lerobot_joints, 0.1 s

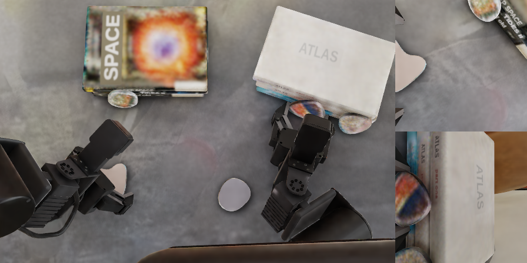R joints 9 -17 40 -84 -32 -8 -53, 384 -170 17, 81 -31 -50, -36 -93 0, 69. L joints -26 61 -72 -117 61 47 18, 274 193 26, 23 -26 -94, -73 -68 1, 96. Camera 154 38 911, 22 -1 -98, -2 -100 0
{"right_j1.pos": 8.8, "right_j2.pos": -16.7, "right_j3.pos": 40.1, "right_j4.pos": -84.4, "right_j5.pos": -32.4, "right_j6.pos": -8.2, "right_j7.pos": -53.2, "right_grip.pos": 64, "left_j1.pos": -25.8, "left_j2.pos": 61.5, "left_j3.pos": -71.8, "left_j4.pos": -117.4, "left_j5.pos": 60.8, "left_j6.pos": 46.9, "left_j7.pos": 17.6, "left_grip.pos": 90}

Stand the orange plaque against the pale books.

{"right_j1.pos": 8.8, "right_j2.pos": -16.7, "right_j3.pos": 40.1, "right_j4.pos": -84.4, "right_j5.pos": -32.4, "right_j6.pos": -8.2, "right_j7.pos": -53.2, "right_grip.pos": 77, "left_j1.pos": -25.8, "left_j2.pos": 60.9, "left_j3.pos": -72.2, "left_j4.pos": -116.4, "left_j5.pos": 59.7, "left_j6.pos": 46.9, "left_j7.pos": 17.1, "left_grip.pos": 91}
